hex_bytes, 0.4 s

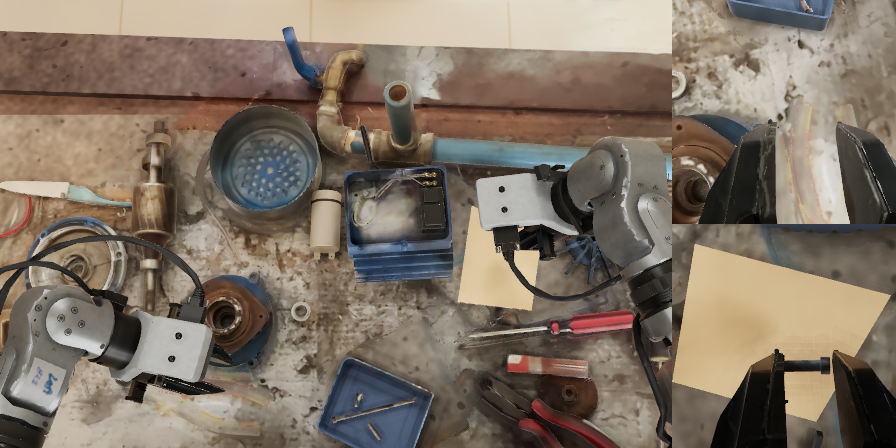R 124 817 231, -42 91 -4, -8 1 100, 19. L -174 770 82, 65 74 -19, -22 -5 -97, 23. Camera 862, -7 96 29, 100 8 0

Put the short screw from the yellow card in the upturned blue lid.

8027F780980A7FD7F9FFF800800800800800800B9C
